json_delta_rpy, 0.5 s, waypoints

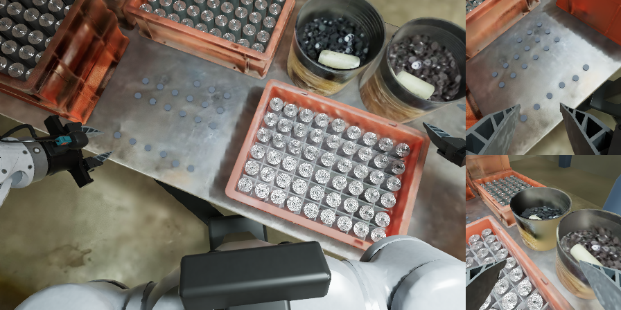R 252 -408 279, 76 29 -58, 35 -94 -1, 78. L 293 271 195, 36 -41 -84, -90 -38 -20, 43. Camera 112 12 803, 20 -2 -98, -11 -99 0

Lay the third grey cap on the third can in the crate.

{"left": {"position": {"x": 14.1, "y": -63.6, "z": -87.8}, "rotation": {"roll": 14.3, "pitch": 10.5, "yaw": -28.2}, "grip": 0.41}}
